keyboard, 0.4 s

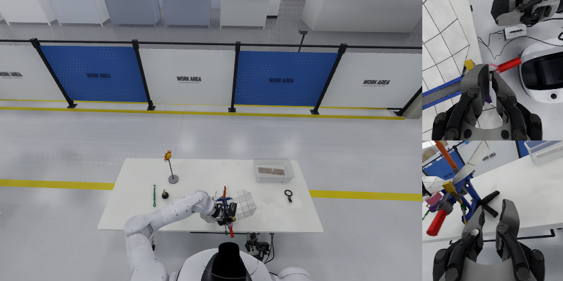R 231 1176 405, -10 -2 99, 91 39 11, 27. L 109 1115 448, 69 70 -17, -23 -1 -97, 3. Camera 1323, 0 71 70, 100 0 0

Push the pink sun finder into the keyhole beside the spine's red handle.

L> f9 x3
